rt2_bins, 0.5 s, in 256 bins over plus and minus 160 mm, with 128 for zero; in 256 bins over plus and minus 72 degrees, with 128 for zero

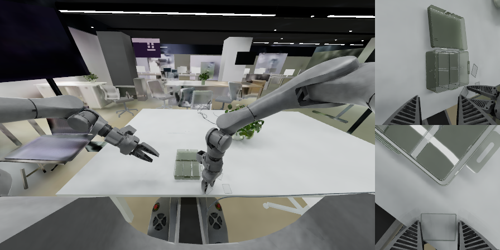R 86 -104 17, 0 0 -100, 60 -80 0, 50. L 168 194 162, 5 -71 -71, -2 -71 71, 50. Base. Camera -240 24 601, 87 -2 -50, -2 -100 2

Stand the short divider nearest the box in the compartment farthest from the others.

0 128 129 127 128 128 128 161 128 128 128 128 128 128 146 128 128 128
